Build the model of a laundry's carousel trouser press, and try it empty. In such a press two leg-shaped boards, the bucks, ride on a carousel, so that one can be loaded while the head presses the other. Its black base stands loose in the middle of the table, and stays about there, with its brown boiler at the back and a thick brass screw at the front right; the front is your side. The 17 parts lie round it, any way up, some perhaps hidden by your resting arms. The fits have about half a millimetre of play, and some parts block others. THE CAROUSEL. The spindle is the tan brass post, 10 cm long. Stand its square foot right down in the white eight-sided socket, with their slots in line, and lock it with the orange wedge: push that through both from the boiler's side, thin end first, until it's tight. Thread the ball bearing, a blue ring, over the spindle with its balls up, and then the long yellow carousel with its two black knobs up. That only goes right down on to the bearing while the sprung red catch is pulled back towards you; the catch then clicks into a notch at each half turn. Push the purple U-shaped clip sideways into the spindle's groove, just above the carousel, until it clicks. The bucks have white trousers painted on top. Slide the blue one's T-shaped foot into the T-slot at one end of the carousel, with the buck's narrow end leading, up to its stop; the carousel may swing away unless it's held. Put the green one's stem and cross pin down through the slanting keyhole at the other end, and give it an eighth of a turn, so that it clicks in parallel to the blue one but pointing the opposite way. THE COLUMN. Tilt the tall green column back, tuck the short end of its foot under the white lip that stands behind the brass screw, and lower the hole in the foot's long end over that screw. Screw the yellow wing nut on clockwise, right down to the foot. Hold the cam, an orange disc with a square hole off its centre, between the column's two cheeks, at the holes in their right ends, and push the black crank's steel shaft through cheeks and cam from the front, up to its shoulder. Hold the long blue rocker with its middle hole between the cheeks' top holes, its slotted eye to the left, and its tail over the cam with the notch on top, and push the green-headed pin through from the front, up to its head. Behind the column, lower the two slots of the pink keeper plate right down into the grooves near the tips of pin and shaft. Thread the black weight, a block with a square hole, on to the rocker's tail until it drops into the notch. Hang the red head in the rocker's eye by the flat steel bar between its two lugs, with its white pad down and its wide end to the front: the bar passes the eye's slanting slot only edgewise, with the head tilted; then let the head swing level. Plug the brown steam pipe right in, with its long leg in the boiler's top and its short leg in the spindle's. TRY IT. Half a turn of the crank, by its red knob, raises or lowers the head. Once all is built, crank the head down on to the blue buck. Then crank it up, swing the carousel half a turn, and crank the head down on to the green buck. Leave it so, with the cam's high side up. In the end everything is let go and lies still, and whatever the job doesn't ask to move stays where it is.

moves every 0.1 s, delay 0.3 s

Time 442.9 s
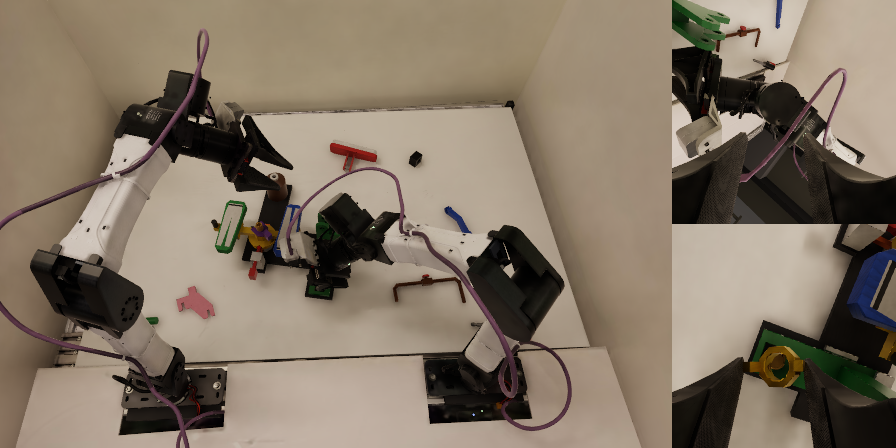C560 R482717341431572491478491597047 L473656365579559517551421534046

R501505497
R501505498
R501504499
R500502500
hold
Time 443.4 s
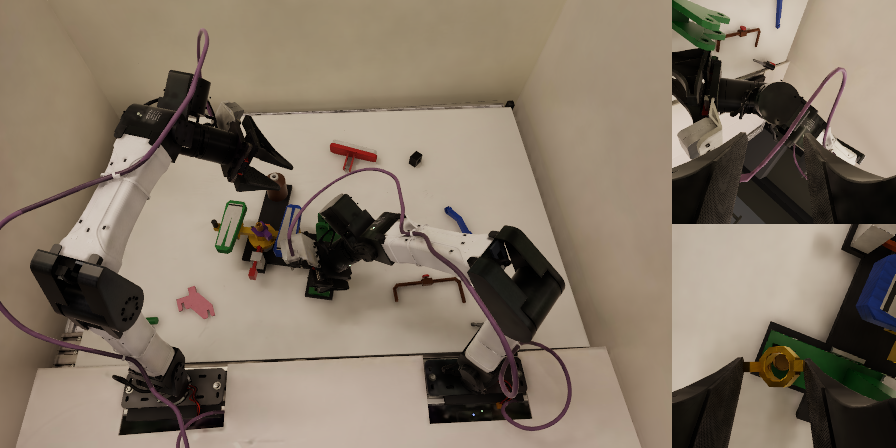C560 R482717340431571489477493597047 L473656365579559517551421534046

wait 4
R502501502498509495490
R505501503496517491490
R509498508494533486490
R513494514493546483490
R510486517494552485490
